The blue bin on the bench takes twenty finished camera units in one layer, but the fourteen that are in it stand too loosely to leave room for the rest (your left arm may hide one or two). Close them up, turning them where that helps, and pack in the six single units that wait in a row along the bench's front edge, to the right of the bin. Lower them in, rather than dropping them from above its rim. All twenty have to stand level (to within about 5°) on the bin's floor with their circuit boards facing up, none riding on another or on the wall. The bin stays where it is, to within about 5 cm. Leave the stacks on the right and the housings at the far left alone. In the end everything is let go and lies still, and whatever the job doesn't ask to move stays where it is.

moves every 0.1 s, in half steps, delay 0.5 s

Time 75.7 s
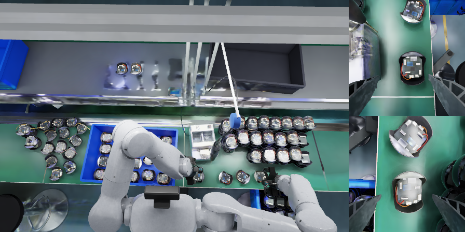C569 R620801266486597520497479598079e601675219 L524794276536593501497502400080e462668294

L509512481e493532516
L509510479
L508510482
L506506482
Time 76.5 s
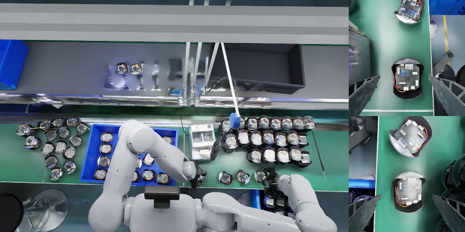C569 R620801266486597520497479598079e601675219 L529800273535594501498501400080e463679298

L499500487
L499500487
L500500494
hold
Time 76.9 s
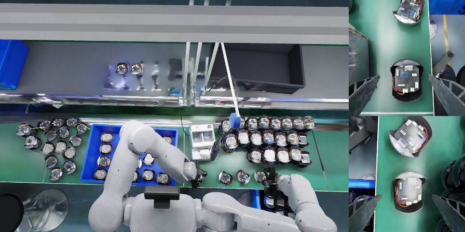C569 R620801266486597520497479598079e601675219 L529801272535594501498502400080e464681299

hold
hold
hold
L498530501
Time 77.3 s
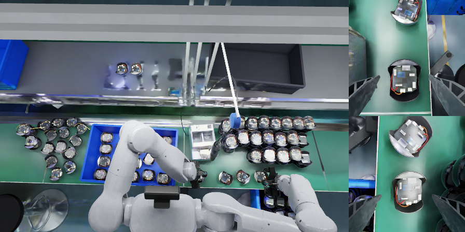C569 R620801266486597520497479598079e601675219 L529801271535594499497500400080e463681299

L498560501
L496556500
L496534502
L499524503
L501514502502498499471
L500506500500500500471
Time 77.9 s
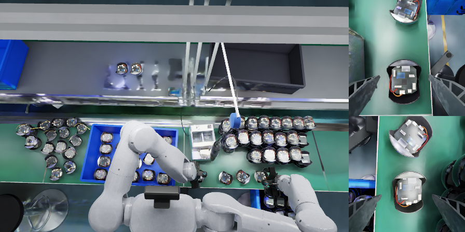C569 R620801266486597520497479598079e601675219 L530804271536593499497500400080e464683299

L501502502500500500482
L502502504500500500487
L500500504502500499487
L500500504502500499487
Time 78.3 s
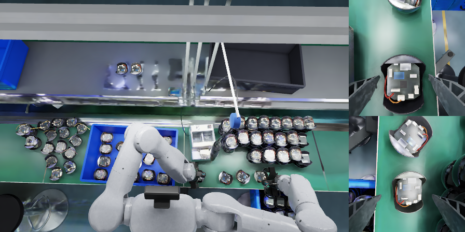C569 R620801266486597520497479598079e601675219 L529811271536593499497500400074e466689300

L498476505
L494452507
L488440513
L481442517
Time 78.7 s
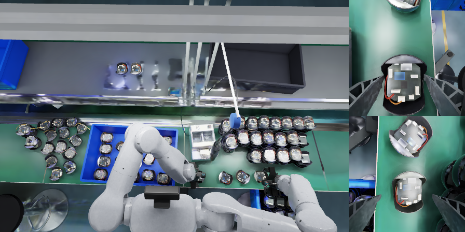C569 R620801266486597520497479598079e601675219 L529812271536593498497500400065e466689300

L466422523
L454400530500502500490
L450390536
L451388540
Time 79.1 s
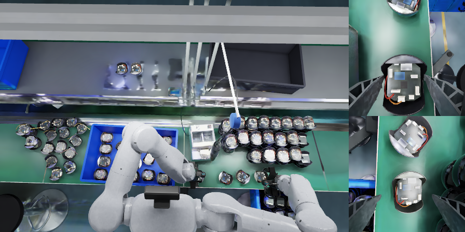C569 R620801266486597520497479598079e601675219 L528806271536593499497500400065e463684300

L459412532504502498490
L466436527
L469462519
L468476517
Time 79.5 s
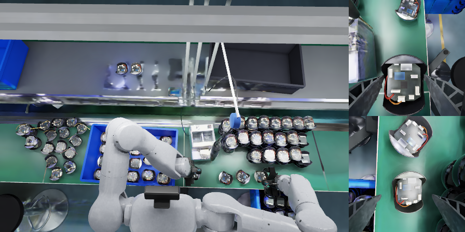C569 R620801266486597520497479598079e601675219 L520790275535594497496499400065e451671298

L450490521
L435496527502502499490
L432498528
L431498526
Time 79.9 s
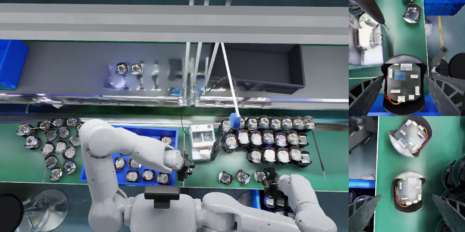C569 R620801266486597520497479598079e601675219 L512775280535594498494500400065e436658292

L431498526
L431498526
L448502521
L463508515500500500490
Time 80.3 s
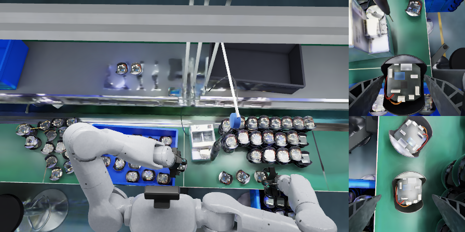C569 R620801266486597520497479598079e601675219 L502773284535593498492500400065e425656289

L474518506
L481526506
L488548498
L493566494
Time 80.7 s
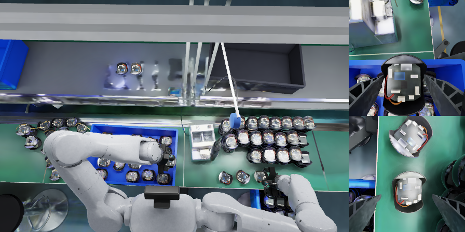C569 R620801266486597520497479598079e601675219 L488773289535593498493501400065e413656284

L495568487
L495544489
L497536493
L498536496
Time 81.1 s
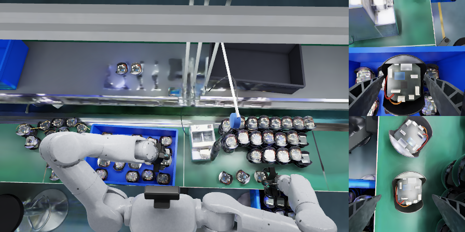C569 R620801266486597520497479598079e601675219 L483778290536593498492501400065e411658284

L498536494
L500528496
L501522497
L499518498
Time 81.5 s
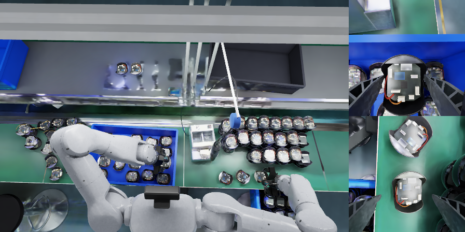C569 R620801266486597520497479598079e601675219 L482788289536593498492501400065e414664291

L499516498
L499516498
L499514498
L499514498
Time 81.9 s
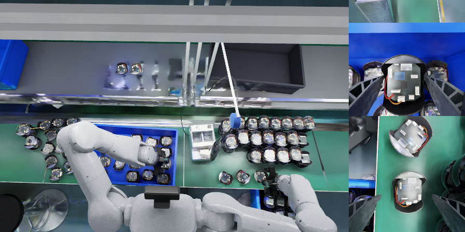C569 R620801266486597520497479598079e601675219 L482794288535593498492500400065e416669295

L500510500
L500504500
hold
hold
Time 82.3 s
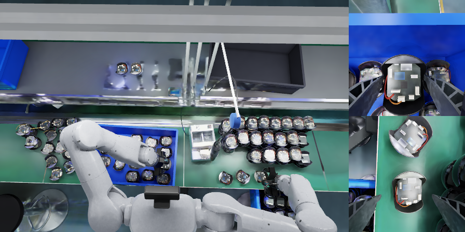C569 R620801266486597520497479598079e601675219 L482797287535593498492500400065e417671296

hold
L504520500
L506542500500496500490
L505548496
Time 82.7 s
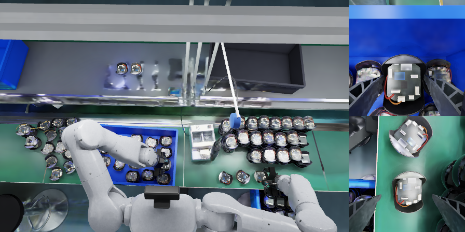C569 R620801266486597520497479598079e601675219 L482799287535593497492500400065e418673298

L500544496
L499536498
L499532498
L499518498500500500514
L499506498500500500506e514500503
Le512494502
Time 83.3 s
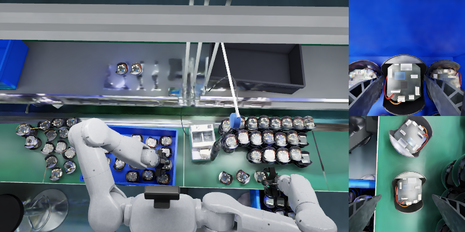C569 R620801266486597520497479598079e601675219 L483806287536593498494501400065e420679301

hold
hold
hold
hold
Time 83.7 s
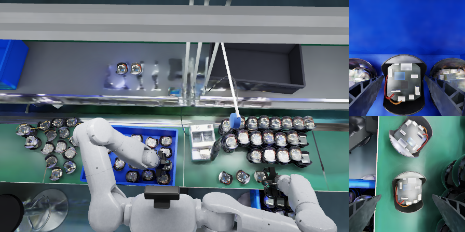C569 R620801266486597520497479598079e601675219 L483811287536593498494500400069e422683302

L500476500
L500452500
L495450504500498500500
L489462505500496500500
L462480503498480505506
L437492504495468509506
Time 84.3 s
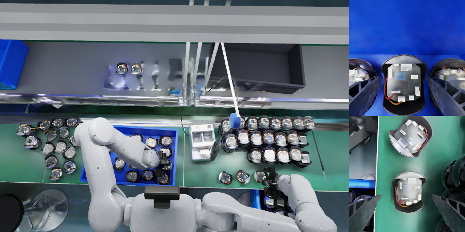C569 R620801266486597520497479598079e601675219 L483810287535593498494500400070e423682302

L427498502493464509500
L426498504494464511500
L426498504494464511500
L426498504495462509500
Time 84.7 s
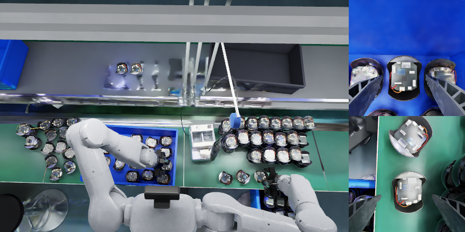C569 R620801266486597520497479598079e601675219 L481802287535594499498499400071e419675298

L426498504495462509500
L425498503496464510500e466482469
L424498505496464510500e471482467
L426498504493464509500
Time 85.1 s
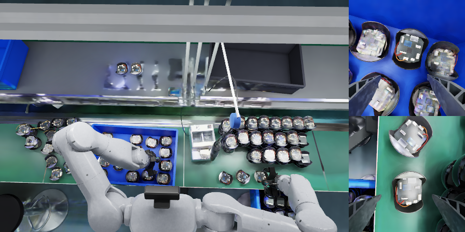C569 R620801266486597520497479598079e601675219 L467802287528596502522496403075e410672294

L427498506493462509500
L425498507496462510500
L425498507496464510500
L425498507496464510500
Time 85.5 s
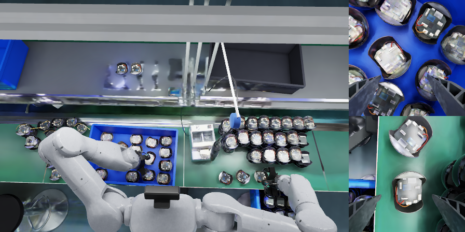C569 R620801266486597520497479598079e601675219 L451801288520598504547494412075e401669287

L456498508499478507500
L461498505498482505500
L456498503496478506500
L452498505497476508500
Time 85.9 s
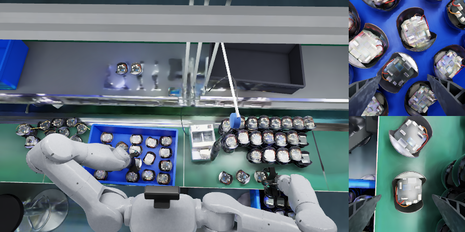C569 R620801266486597520497479598079e601675219 L437801288512599504569495428075e396666281

L472500505500488504500
L477500503499490503500
L477500503499488503500
L476500504499488503500
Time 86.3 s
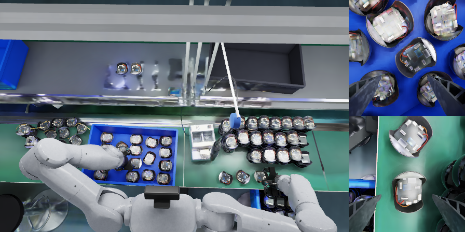C569 R620801266486597520497479598079e601675219 L427801289506600503581496441075e393665276

L479500502499490503500
L484500502499492503500
L484500502499494503500
L484500502499492503500
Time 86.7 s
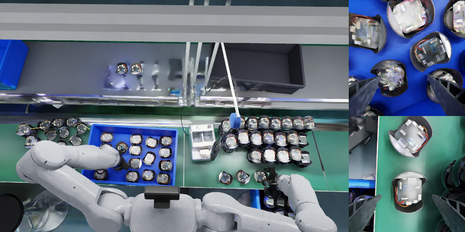C569 R620801266486597520497479598079e601675219 L420801289503600502587498450075e392664274

L484498502499492503500
L488498503
L494500502
hold
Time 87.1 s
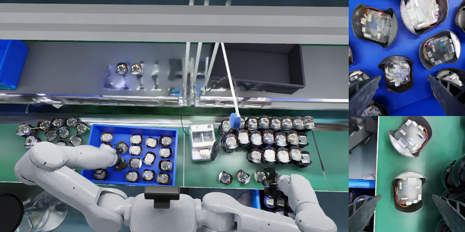C569 R620801266486597520497479598079e601675219 L417801289501600501590499456075e391663273

hold
hold
R501504508 L498512501
R503508518 L499524503
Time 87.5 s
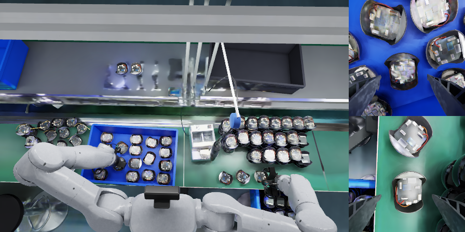C569 R620801266486597520497479598079e601675219 L414800290500600500591500459075e391663273

R501506517 L501522502
R499514509 L500522500
R501524502 L501526502
R500530500 L500530500
R499532498 L500530500
R497532499 L500530500
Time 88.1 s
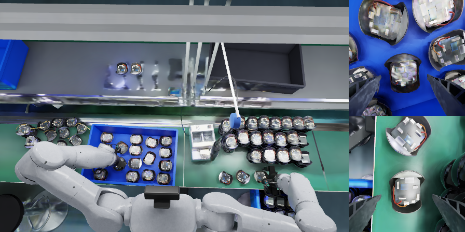C569 R620802268486597520497480598079e602676220 L414803290500600500591500459075e390665274

R497524499 L503522501
R499516498 L502510499500498500475
R502512499 L501502502500498500475
R502508499500500500471 L501500502500500500484
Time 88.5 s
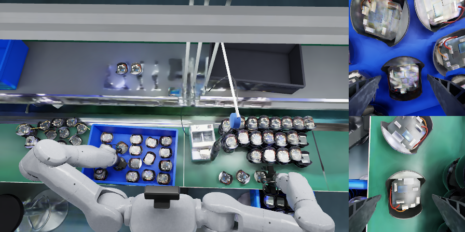C569 R620806269486597520497479598079e603679221 L414808290500600500591500459075e390670277

R500504500500500500471 L501500502500500500487
R501502497500500500482 L502500499500500500487
R501502497500500500486 L502500499500500500487
R501502497500500500486
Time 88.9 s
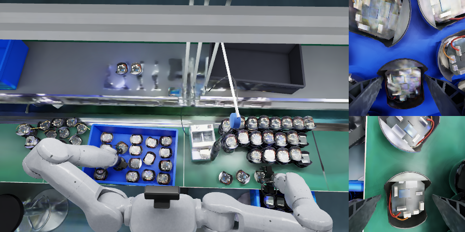C569 R620810269485597520497479598079e604682222 L414811290499600500592501460065e389673279

R501500497500500500486
hold
hold
L500500500500518500490
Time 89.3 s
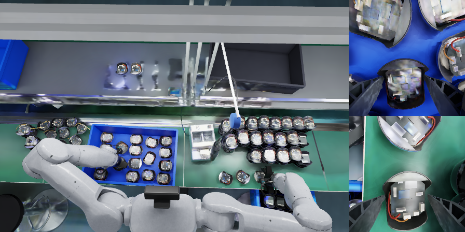C569 R620811269485597521497479598065e604683222 L414811290499600500592501460064e389673279

L500500500500536500490
R500494496 L498500496498542501490
R500488496 L496502495498542501490
R498478494 L496502495498558501490
R497472497 L497500497500574500490
R498478501 L495500498500548500490
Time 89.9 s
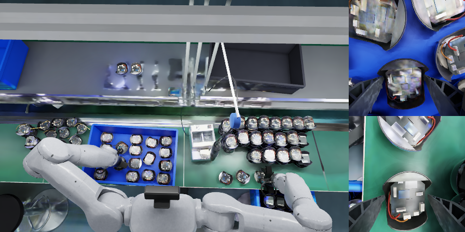C569 R620811269485597521497479598065e604683222 L414811291500600501588501452064e390673280

R498478501 L496500495498548501490
R496474500 L497500497498570501490
R498478501 L495500498499548503490
R498478501 L494500496499548503490
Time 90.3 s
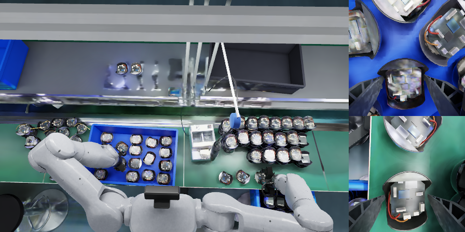C569 R620809267486597520497479598065e604681222 L415811291500600501562500422064e395671283

R494472500 L497500497500570500490
R496478502 L496500495498548501490
R497484503 L494500490499514503490
R494486502 L494500485
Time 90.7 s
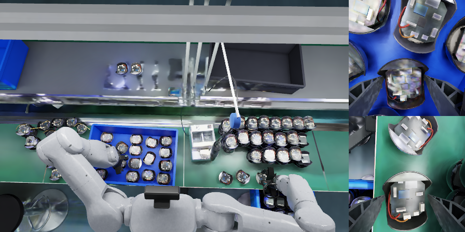C569 R620805266486597520497480598065e602677220 L415811291501600501526500403064e403669288

R484486502498500501490 L491500478
R474488504 L487500473
R467490505497502503490 L488498470
R477494503 L492498480
